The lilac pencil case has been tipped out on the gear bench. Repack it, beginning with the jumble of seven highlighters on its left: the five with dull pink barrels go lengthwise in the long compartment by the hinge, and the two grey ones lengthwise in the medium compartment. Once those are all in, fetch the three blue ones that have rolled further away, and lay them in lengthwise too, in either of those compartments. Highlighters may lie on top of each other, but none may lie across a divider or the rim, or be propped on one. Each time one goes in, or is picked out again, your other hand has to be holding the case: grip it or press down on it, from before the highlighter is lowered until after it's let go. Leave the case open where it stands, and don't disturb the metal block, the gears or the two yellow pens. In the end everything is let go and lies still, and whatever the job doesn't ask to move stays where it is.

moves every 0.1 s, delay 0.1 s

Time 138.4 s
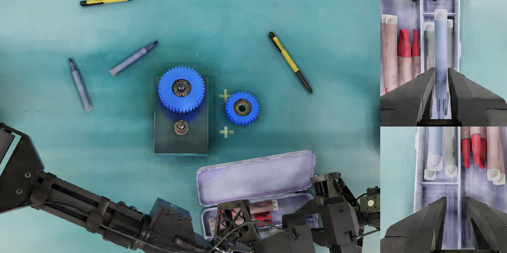C578 R554699247433573486480500598016 L536690238541591506517499401010

R501503503 L494522501501500503491
R501504503 L494520501501501503491
R501503503 L495517500501501503491
R501503503 L494517500501501503491
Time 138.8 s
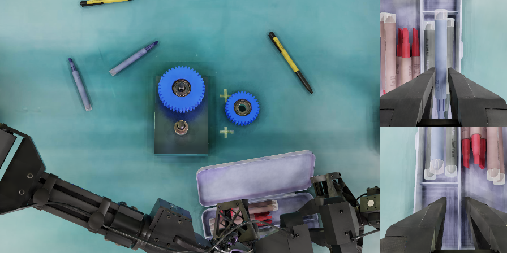C578 R554699247433573486480500598016 L536692238542591506517499401010

R501503503 L494516500501501503491
R501503503 L495516500501501503491
R501503503 L496514501501500503491
R501503503 L497508500
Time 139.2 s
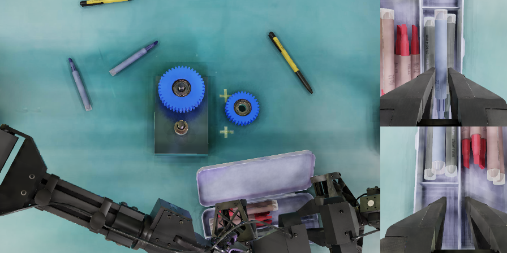C578 R554699247433573486480500598016 L535695238540591506517499401010

R501504503 L497505500
R501503503 L499502500
R501503503
R501504503
